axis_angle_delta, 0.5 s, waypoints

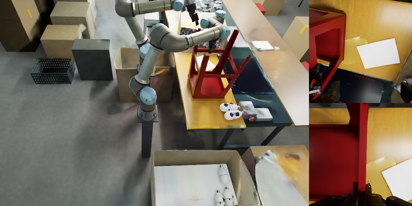R 521 163 293, 0 -7 -100, 1 100 -7, 10. L 405 354 429, 40 -16 -90, -14 96 -23, 88. Camera -67 -1209 1304, 8 63 -77, 100 -6 5

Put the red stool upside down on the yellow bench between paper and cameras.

right position: -0.1 0.7 -1.0; rotation: -0.94 0.14 0.31 1.7; gripper: 0.0
left position: 0.0 0.0 0.0; gripper: 8.7
